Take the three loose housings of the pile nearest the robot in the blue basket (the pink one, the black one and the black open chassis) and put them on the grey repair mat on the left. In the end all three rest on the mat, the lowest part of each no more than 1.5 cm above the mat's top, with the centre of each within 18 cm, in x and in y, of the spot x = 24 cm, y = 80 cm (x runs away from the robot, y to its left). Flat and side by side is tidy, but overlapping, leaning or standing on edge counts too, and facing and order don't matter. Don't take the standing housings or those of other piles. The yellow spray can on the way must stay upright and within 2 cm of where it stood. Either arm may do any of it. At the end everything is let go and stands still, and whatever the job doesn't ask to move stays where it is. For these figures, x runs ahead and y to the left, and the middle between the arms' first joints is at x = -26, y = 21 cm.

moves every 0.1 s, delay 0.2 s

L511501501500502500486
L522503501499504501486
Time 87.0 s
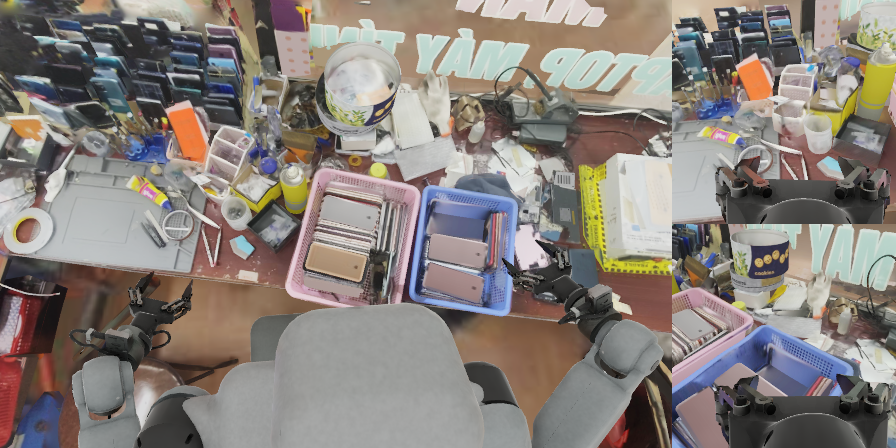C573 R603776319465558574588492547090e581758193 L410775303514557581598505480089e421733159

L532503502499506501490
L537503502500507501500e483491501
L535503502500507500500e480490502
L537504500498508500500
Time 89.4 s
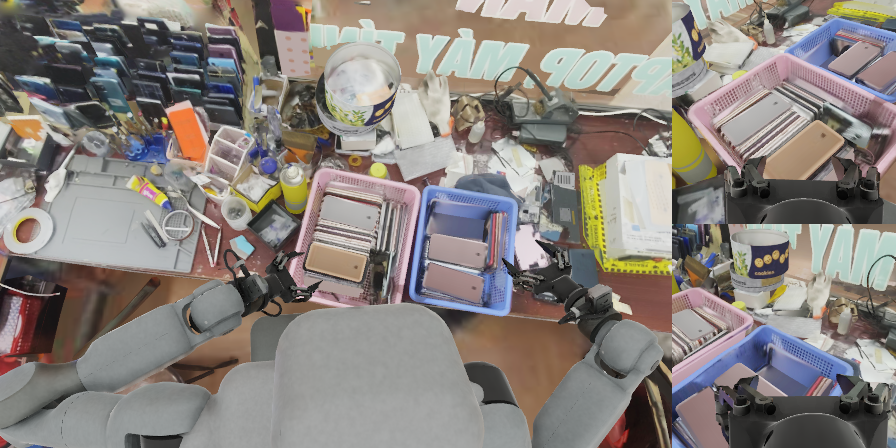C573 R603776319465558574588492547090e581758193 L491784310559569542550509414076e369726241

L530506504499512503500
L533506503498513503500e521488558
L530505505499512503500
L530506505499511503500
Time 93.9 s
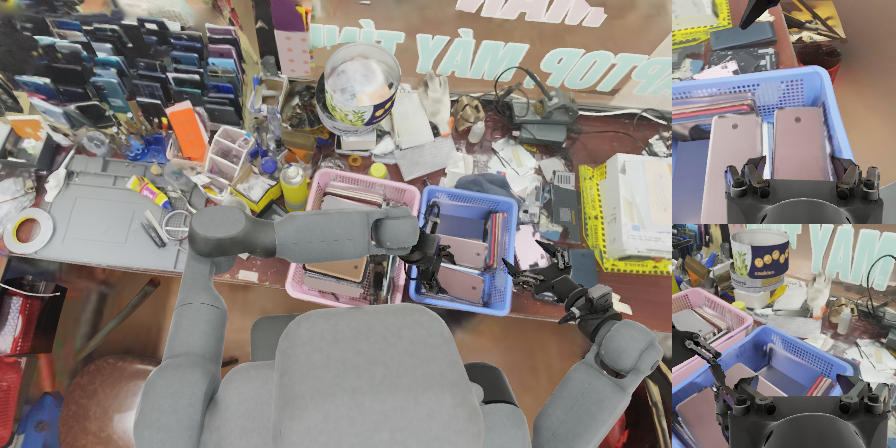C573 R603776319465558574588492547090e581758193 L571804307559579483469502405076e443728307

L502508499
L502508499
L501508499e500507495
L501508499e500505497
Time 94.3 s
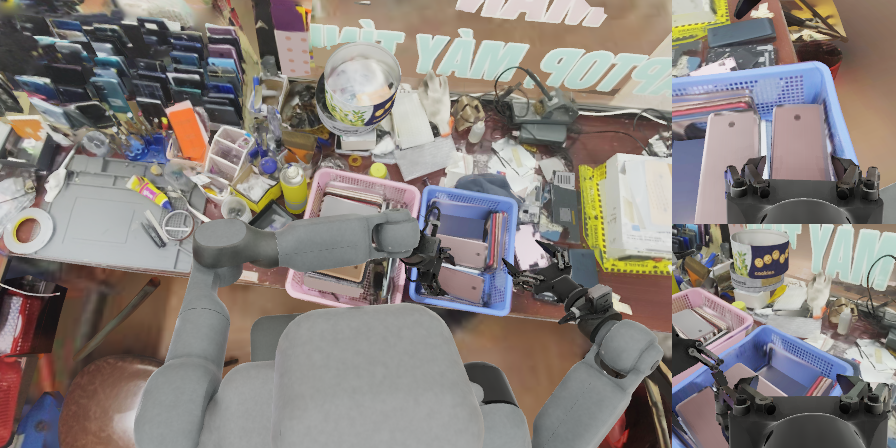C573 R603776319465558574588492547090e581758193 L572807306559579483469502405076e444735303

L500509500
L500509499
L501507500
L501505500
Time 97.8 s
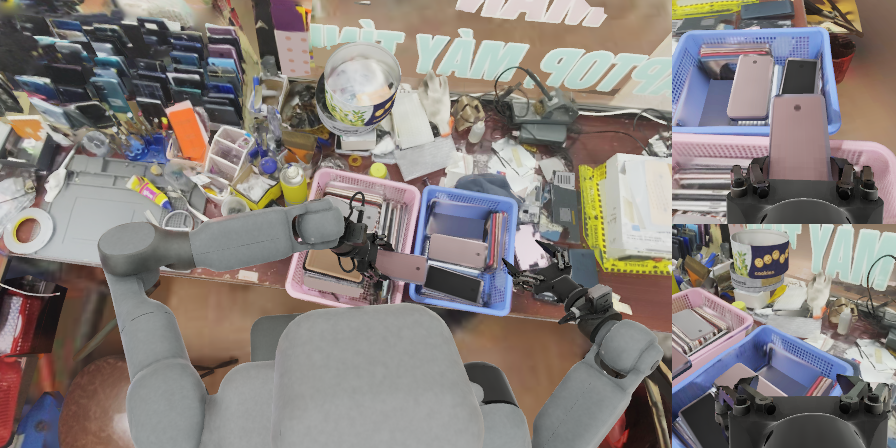C573 R603776319465558574588492547090e581758193 L531796314561579492484502401067e403723297

L468498505500494500490e470483487
L467498504500494500490e471480487
L464498507501493500490
L466499506500493500490
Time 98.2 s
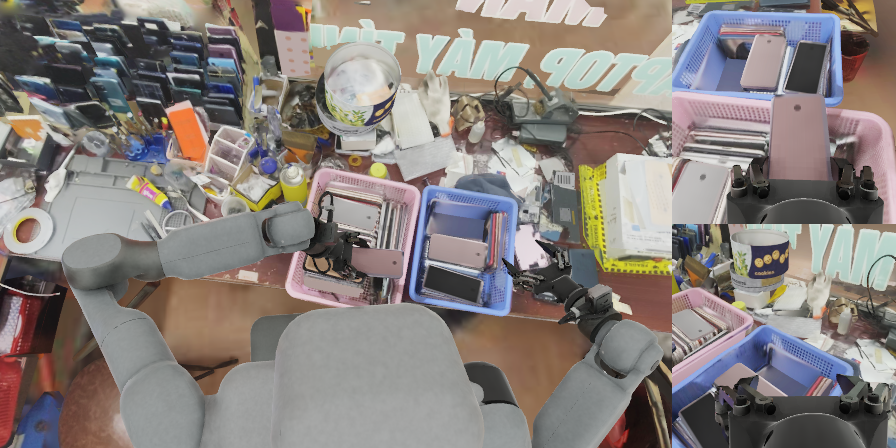C573 R603776319465558574588492547090e581758193 L519795316561579497492502400067e392719291

L467499504499493500490
L467498505500492499490e475484479
L467498506500492500490e476482479
L466498505500493501490
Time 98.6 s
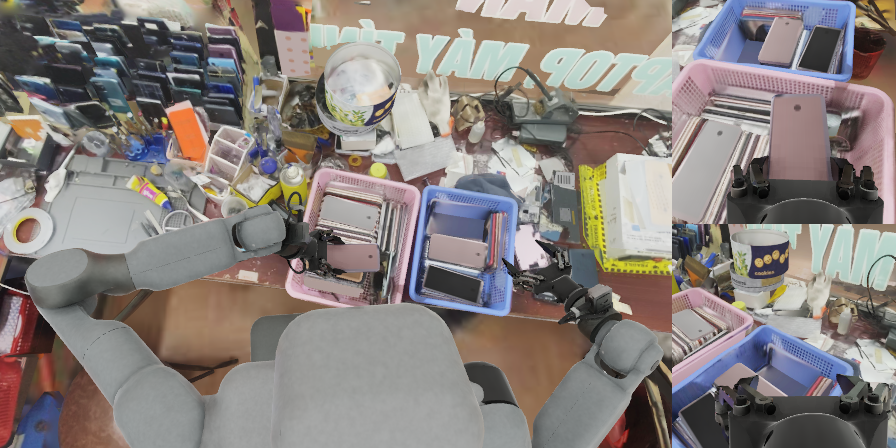C573 R603776319465558574588492547090e581758193 L503795318562578504505502400067e380714281

L465498507500492500490
L466498507500491500490
L467498506501491500490
L467498505501492500490
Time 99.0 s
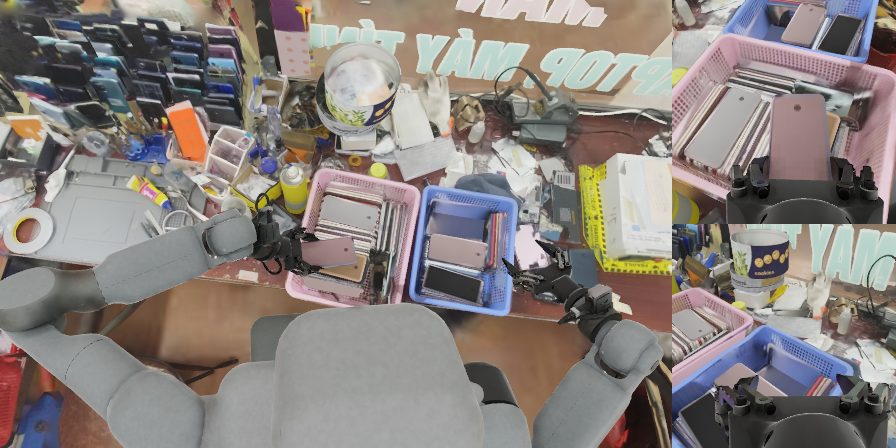C573 R603776319465558574588492547090e581758193 L490794320560579510515501401067e373709272

L467499506500492500490
L467500507500491499490
L465500507500491500490
L465501506500491500490e489488477
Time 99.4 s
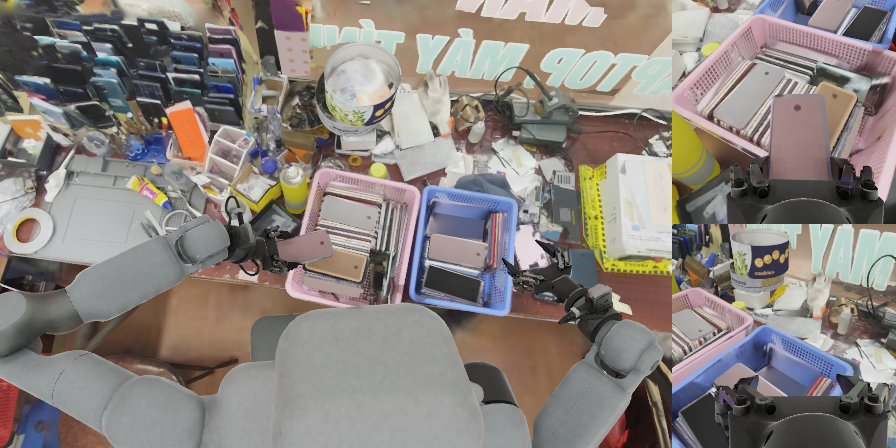C573 R603776319465558574588492547090e581758193 L474794323559579519528502404067e366704260

L467500507500491500490
L465503507500491501490
L466503507500491500490
L464504507500490500490
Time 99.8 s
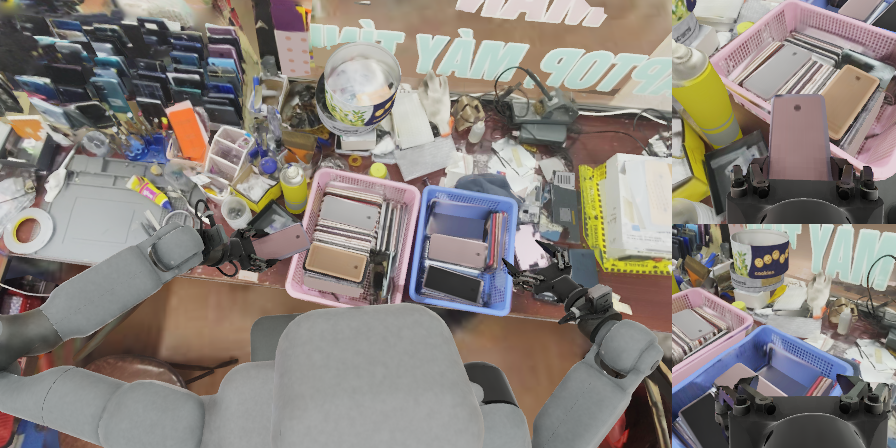C573 R603776319465558574588492547090e581758193 L461794325556579526540502408067e362700249

L462505508500490500490
L464505507500491500490
L464506507499490501490
L463506508499490501490
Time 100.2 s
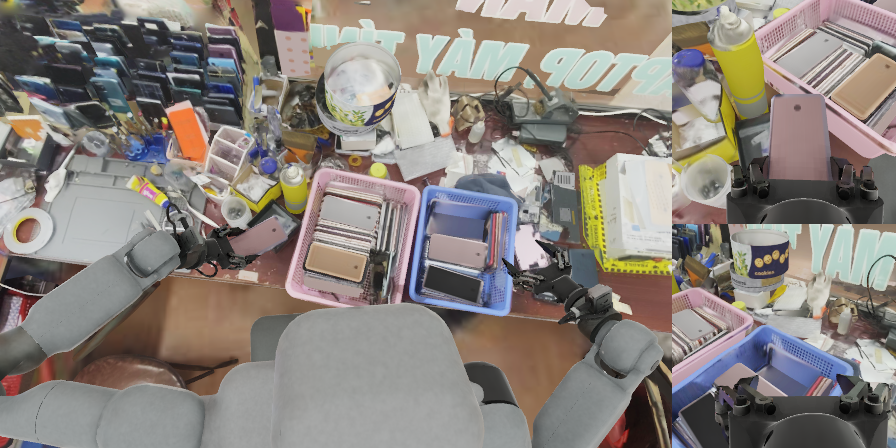C573 R603776319465558574588492547090e581758193 L446795327552578534552502415067e360697241

L464506508500491501490
L463507508500490500490
L463507507500490500490
L462507507500491501490
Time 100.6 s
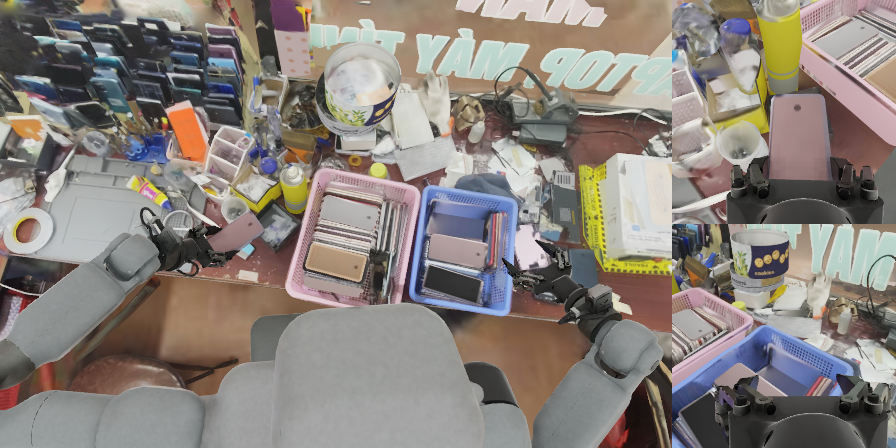C573 R603776319465558574588492547090e581758193 L433797330548578540563501422067e359695235

L463507507500491501490
L462507507500490501490
L463507506500490500490
L463507506500491500490
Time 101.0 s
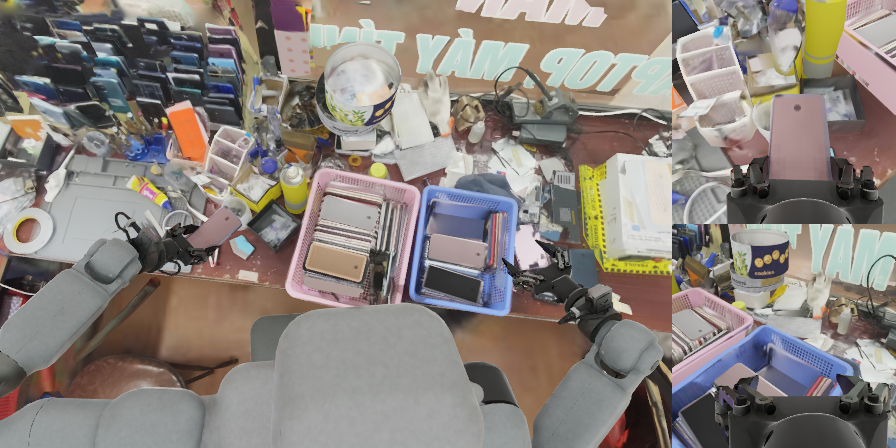C573 R603776319465558574588492547090e581758193 L419799332541578546572502431067e359694231

L461508506499491501490
L462507507499491501490
L462507507500491501490
L461507506500491501490
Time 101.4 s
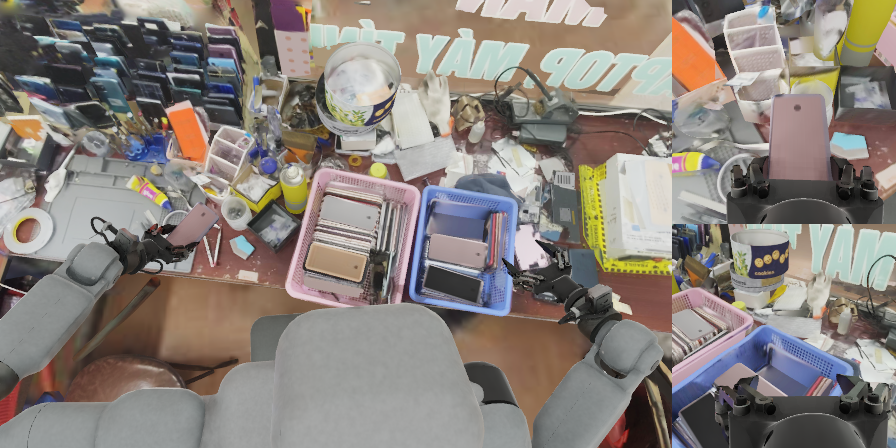C573 R603776319465558574588492547090e581758193 L405802335536579550580501441067e359693228

L461507505500492501490
L462506506500492500490
L461507506499491500490
L462507506499492501490
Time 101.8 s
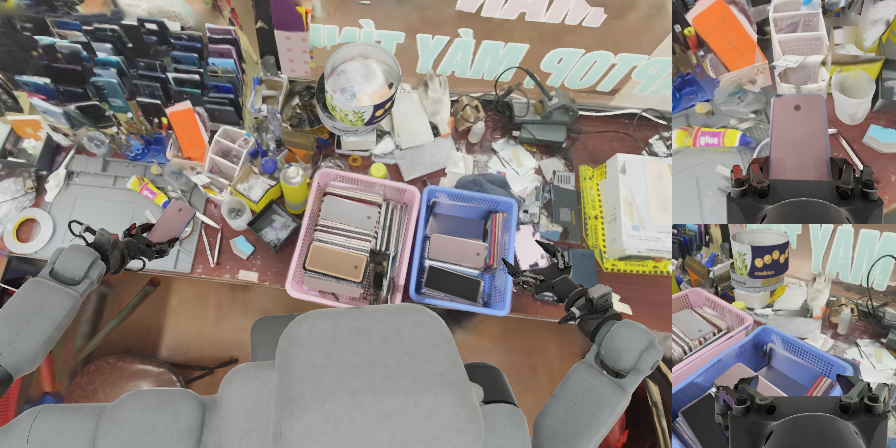C573 R603776319465558574588492547090e581758193 L391804337530578555587502450067e359693228

L463507506500493501490
L463507507500493500490
L463507505500493500490
L463506506500493501490e501508501
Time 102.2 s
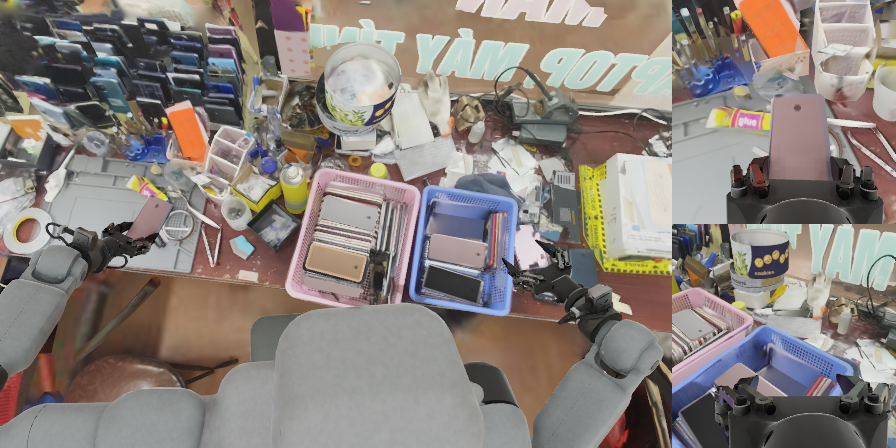C573 R603776319465558574588492547090e581758193 L378806339524579557591502459067e359693228

L462507506499493501490e501510502
L463506507500493500490
L462505507500494500490
L461506507500494501490
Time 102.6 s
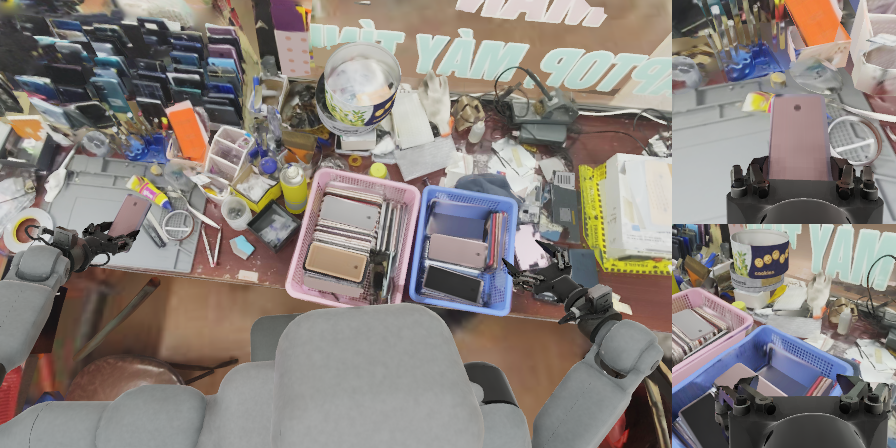C573 R603776319465558574588492547090e581758193 L362809342518579559595502469067e359696230

L462505508500494501490
L463506507500495500490
L462507507500495500490
L462508506500495501490
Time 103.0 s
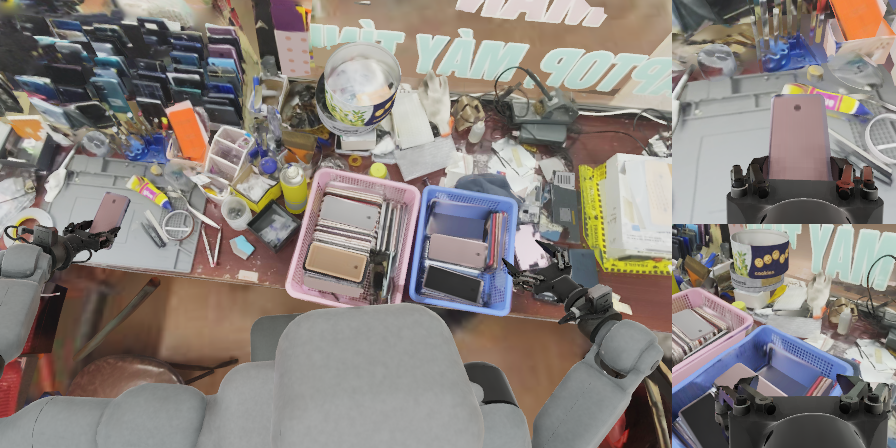C573 R603776319465558574588492547090e581758193 L349811344515579560597501475067e360699234

L464513506500496501490
L466517506
L468517504
L475511500e505517509
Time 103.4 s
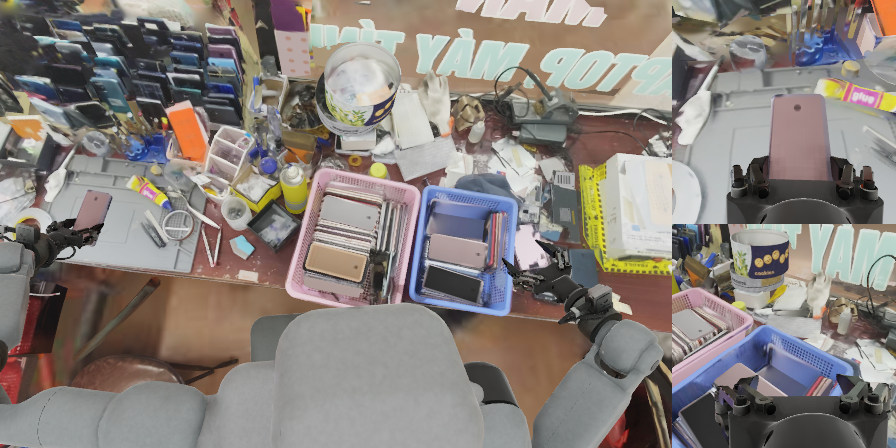C573 R603776319465558574588492547090e581758193 L337816347512578561598501479067e361705240

L482512498e505516506
L489513501
L491514501
L491511500
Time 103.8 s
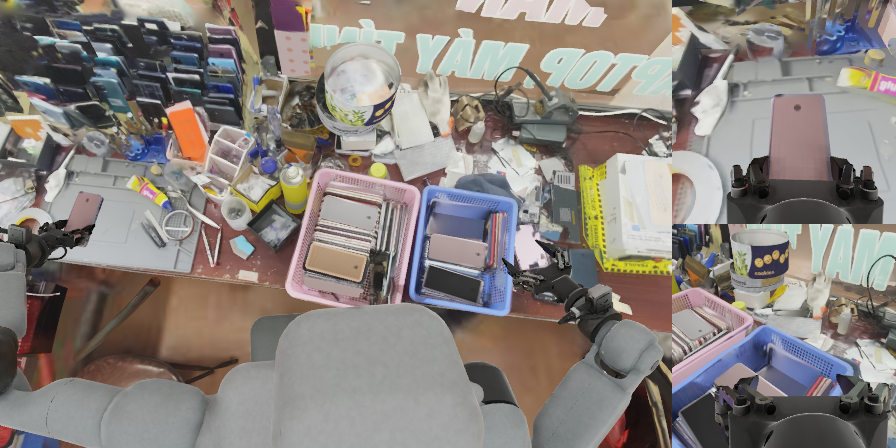C573 R603776319465558574588492547090e581758193 L330822347511579560598501480067e363711245

L491507498
L495506498
L497507498
L498508498
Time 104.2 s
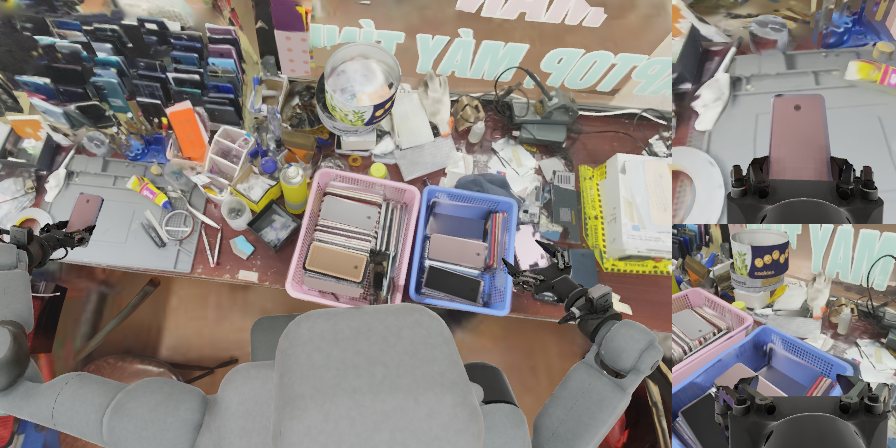C573 R603776319465558574588492547090e581758193 L328825348511579561598502480067e365715248

L497507498
L497505498
L498505498
L498505498
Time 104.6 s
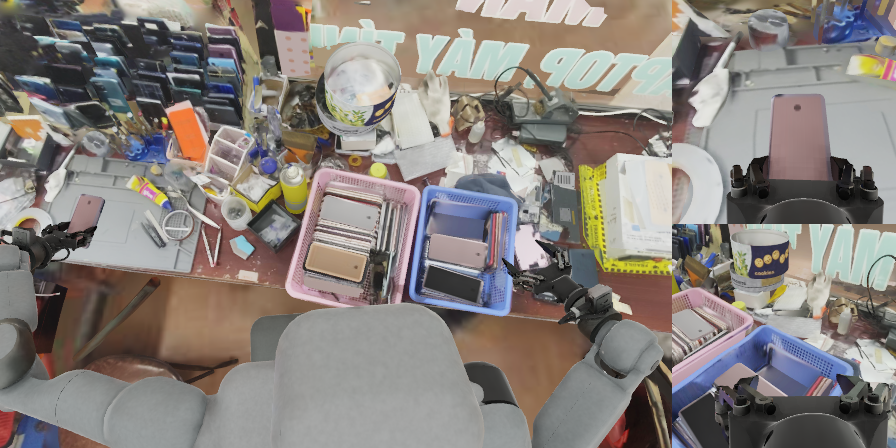C573 R603776319465558574588492547090e581758193 L328827348511579561598502480067e366716249

L498503498500500500514
L498501498500500500509
L498501498500500500507
L498501498
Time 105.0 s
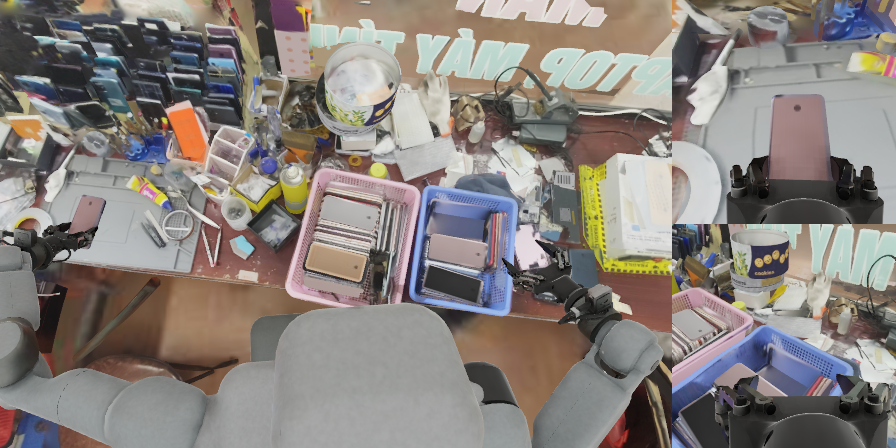C573 R603776319465558574588492547090e581758193 L328829348511579561598502480074e366717250

L499501498
L499501498
L499501498
L499501498
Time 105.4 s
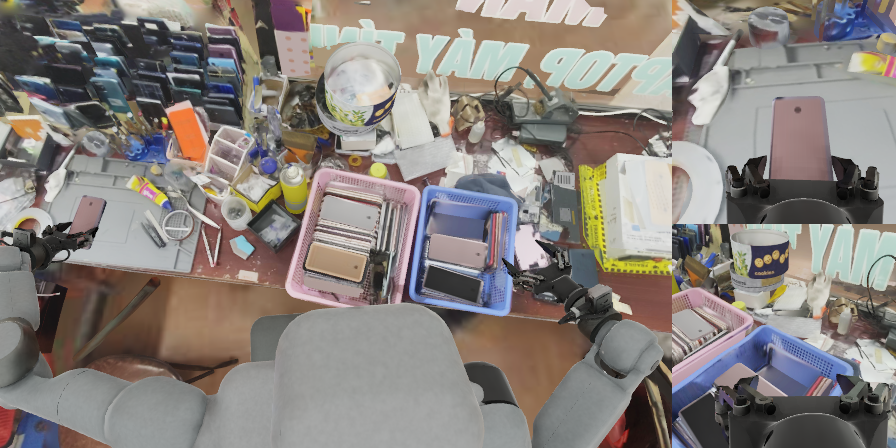C573 R603776319465558574588492547090e581758193 L328829347511579561598502479075e366716249

L499501498
L499501498
L499501498
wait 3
L499489500
L500478500
L507462500
L517454500
L530462500501503499500
L538476499501505499500
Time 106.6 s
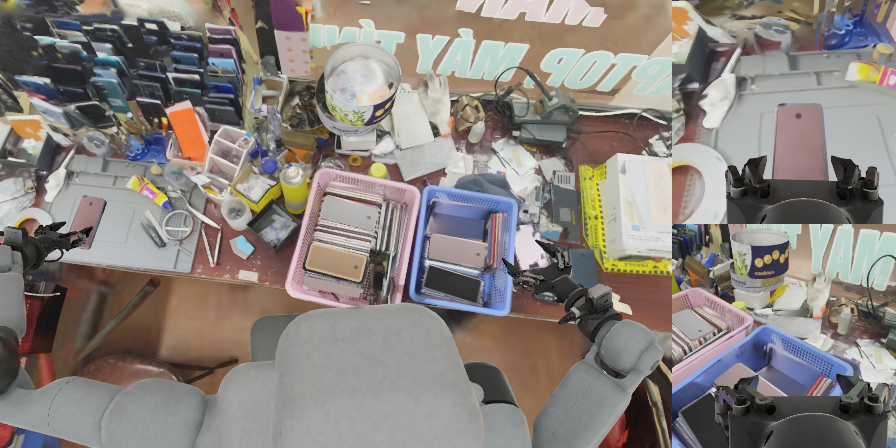C573 R603776319465558574588492547090e581758193 L328816345510579560598502481075e362709242

L539485497500506499500
L537489496501506500500
L537492496501505500500
L538495494500505499500
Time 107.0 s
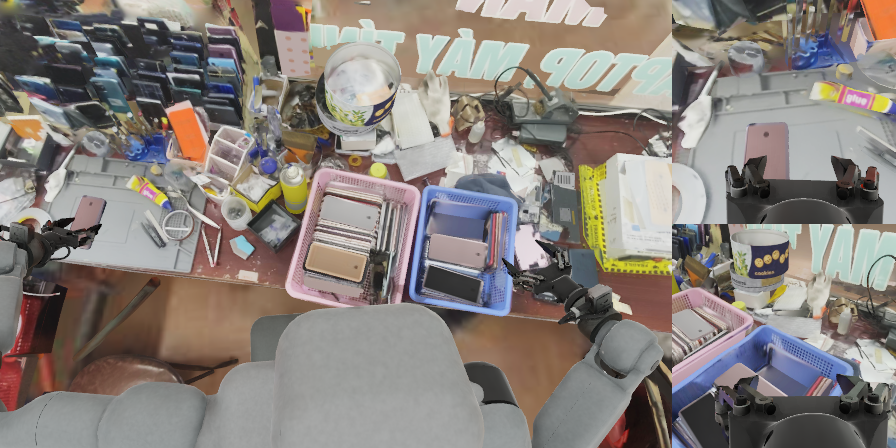C573 R603776319465558574588492547090e581758193 L342809345514579560597502475075e360700234

L539496493500506499500
L537496492500507500500
L537497492500507500500
L537497492500506499500
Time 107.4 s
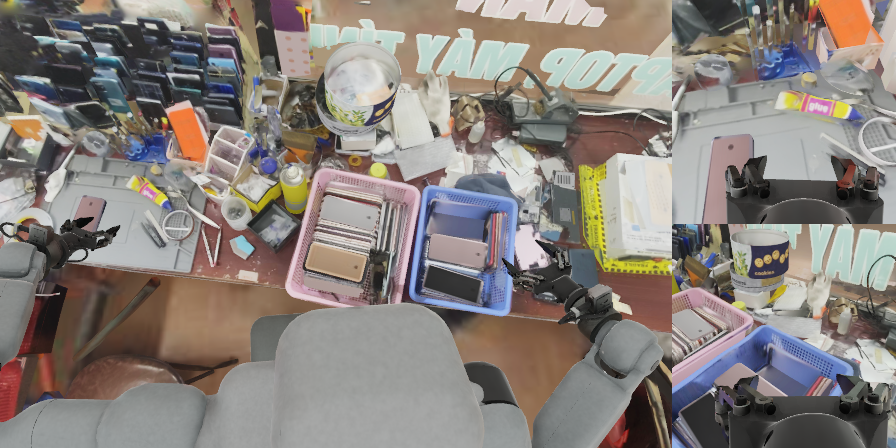C573 R603776319465558574588492547090e581758193 L356806343519578559594502467075e359697230

L537497491500507499500
L536496492500507500500
L536496493500507500500
L538496492500507499500
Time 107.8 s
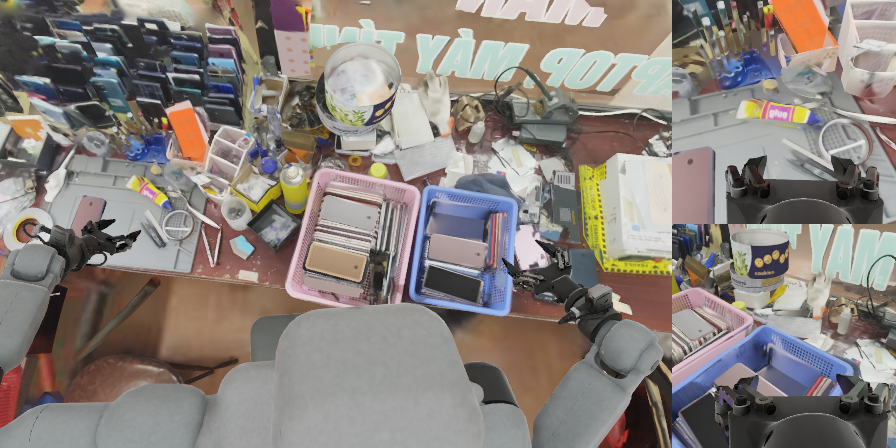C573 R603776319465558574588492547090e581758193 L371805340524578557591502459075e359695228

L536496493500507500500
L535496492500508500500
L537495492500508499500
L535495493500507499500
